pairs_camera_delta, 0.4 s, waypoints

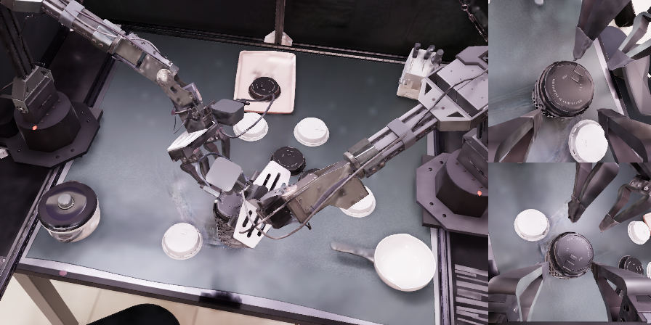R -5 81 990, -40 8 91, 44 -85 27, 54. L -51 31 1030, 39 86 31, -44 48 -76, 54. Camera 982, 0 -60 -80

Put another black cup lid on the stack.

R: position x=+122 y=-30 z=+53 rotation rx=+0.5 ry=+3.7 rz=+5.1 | L: position x=+87 y=-43 z=+57 rotation rx=-0.6 ry=+4.3 rz=+5.1 grip=-1
